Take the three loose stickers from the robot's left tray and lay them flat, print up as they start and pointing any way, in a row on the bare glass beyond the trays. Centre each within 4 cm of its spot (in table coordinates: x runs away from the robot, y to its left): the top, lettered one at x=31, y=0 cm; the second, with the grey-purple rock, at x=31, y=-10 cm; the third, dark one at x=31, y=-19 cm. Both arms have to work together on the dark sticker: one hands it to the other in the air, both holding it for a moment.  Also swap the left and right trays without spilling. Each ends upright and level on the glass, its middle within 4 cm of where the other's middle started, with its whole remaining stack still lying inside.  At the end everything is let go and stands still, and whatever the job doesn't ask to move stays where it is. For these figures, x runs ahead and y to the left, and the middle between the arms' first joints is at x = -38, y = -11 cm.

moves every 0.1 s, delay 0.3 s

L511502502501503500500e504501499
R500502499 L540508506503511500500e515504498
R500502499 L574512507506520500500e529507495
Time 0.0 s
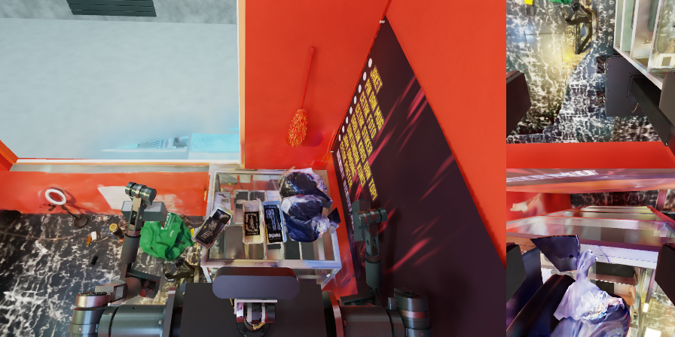C556 R607792379501595531497531405081e608785299 L400796380501600499600499497080e393779317

L598509504509526499500e538507493
L605503498511527497500e539506491
L594497492510523495500e534504491
L560496492506514497500e522502494
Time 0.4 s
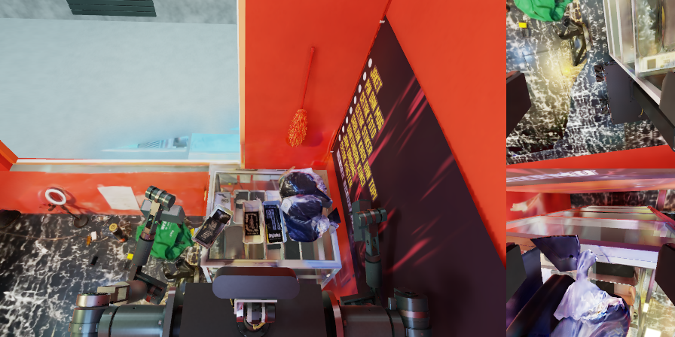C556 R607792379501595531497531405081e608785299 L422799382502600507597500476080e400781316

L524498495502506499500e508500498
L505500498
hold
hold
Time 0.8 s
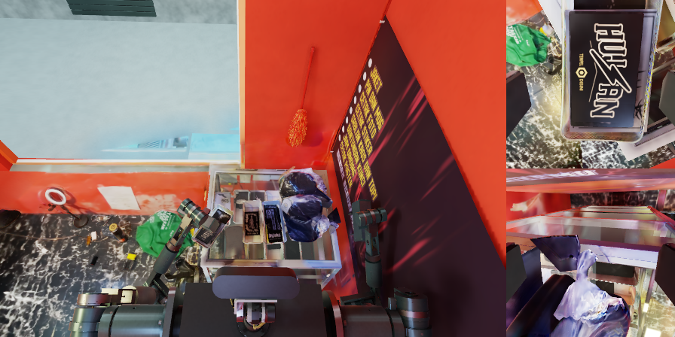C556 R607792379501595531497531405081e608785299 L454798380510598518587500451080e413783312

hold
L500511496e500504491
L500529490e502512473
L499533487499501500500e503512469
L500517491e501506484
L501504497
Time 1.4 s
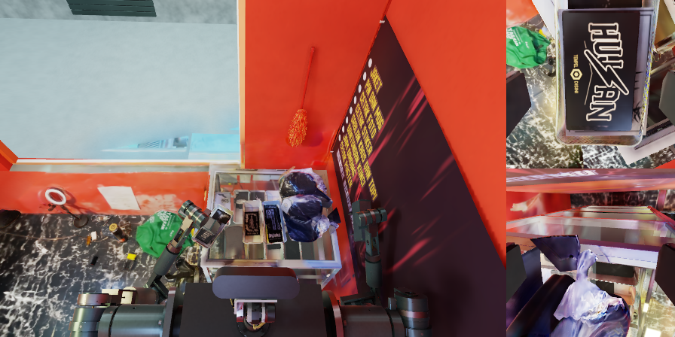C556 R607792379501595531497531405081e608785299 L455801380511598519587500450080e413784310

hold
hold
hold
L501501500500500500491
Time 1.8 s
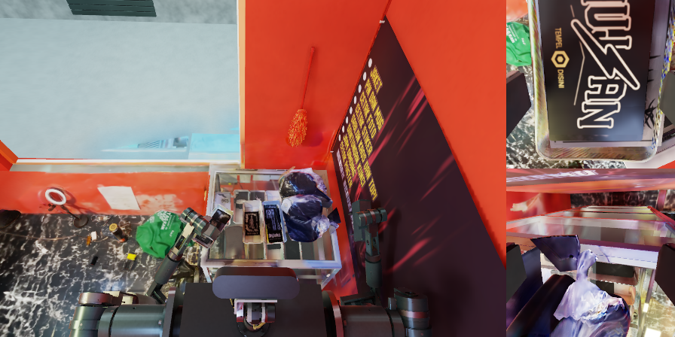C556 R607792379501595531497531405081e608785299 L454809377510598517586500449080e413786303

L501501499500500500491
Le490500504
Le490500504
hold
hold
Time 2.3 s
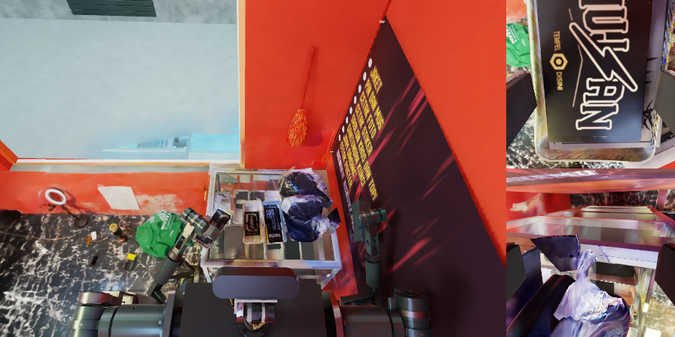C556 R607792379501595531497531405081e608785299 L455809376511598517586500449073e413786303

hold
hold
L500501500500500500490
L500501500500500500490
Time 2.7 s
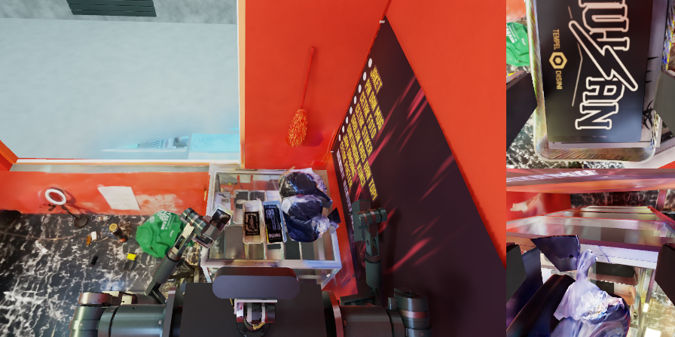C556 R607792379501595531497531405081e608785299 L455809377510598518586500449072e412786304

L500501500
L500503501e484499506
L500502500500500500493e485499506
L497501500500500501493
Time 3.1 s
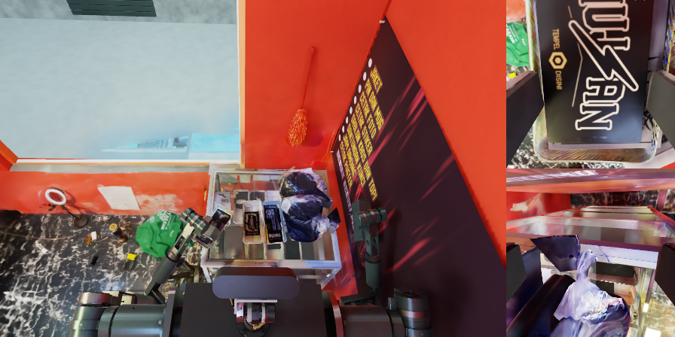C556 R607792379501595531497531405081e608785299 L454809377510598518586500449064e411786304

hold
hold
hold
L500493501500500500506
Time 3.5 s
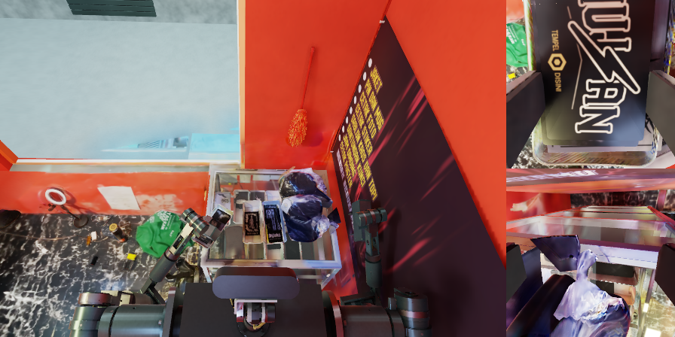C556 R607792379501595531497531405081e608785299 L455809377511598518586500449060e408786306

L501485502
L505479516501498500500
L509476529501496499500e504483535
L511474536501495499500e503478541
L510473540501494500500
L511472541501493500500
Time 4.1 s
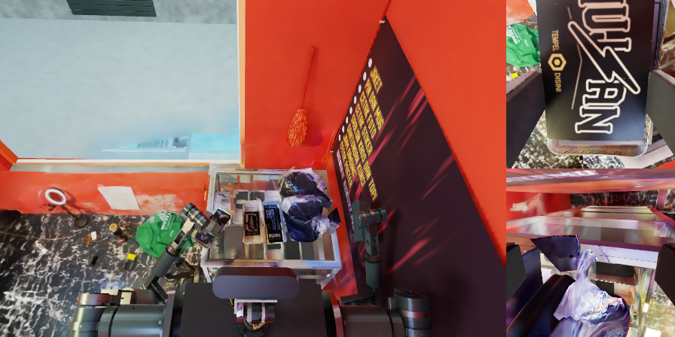C556 R607792379501595531497531405081e608785299 L456803381510598518587500451060e410783312

L513472540501494500500e505469539
L512472539501494500500e499466540
L509472540502494501500
L509477534501495500500
